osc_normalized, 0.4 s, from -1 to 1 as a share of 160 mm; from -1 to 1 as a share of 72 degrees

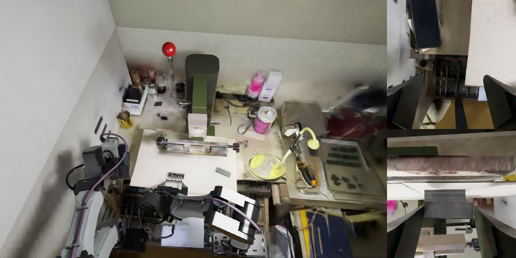R 211 39 40, 56 3 -83, 2 100 4, 69. L 253 268 114, 70 0 -71, 0 -100 1, 87. Camera -83 -37 947, 54 0 -84, 4 -100 2

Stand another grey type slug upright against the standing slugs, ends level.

[0.058, -0.012, -0.035, -0.002, 0.000, -0.016, -0.36, 0.000, 0.000, 0.000, 0.000, 0.000, 0.000, -1.00]
